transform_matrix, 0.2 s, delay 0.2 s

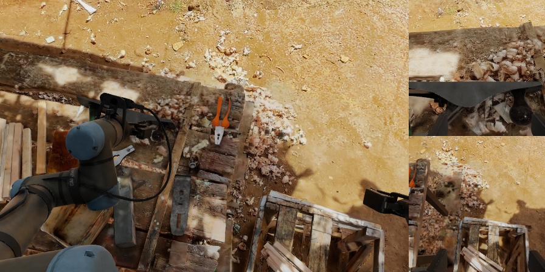R 368 -323 425, 48 2 -87, 1 -100 -2, 88. L 561 285 127, 60 -3 -80, -7 -100 -2, 88. Camera 112 -22 1073, 43 9 -90, 20 -98 0
right matrix: 0.875 0.009 0.484 0.368 0.000 -1.000 0.019 -0.323 0.484 -0.017 -0.875 0.425; gripper: 0.088
left matrix: 0.796 -0.067 0.602 0.561 -0.063 -0.998 -0.028 0.285 0.602 -0.015 -0.798 0.127; gripper: 0.088

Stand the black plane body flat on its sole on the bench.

left matrix: 0.769 -0.083 0.634 0.554 -0.067 -0.997 -0.050 0.240 0.636 -0.004 -0.771 0.074
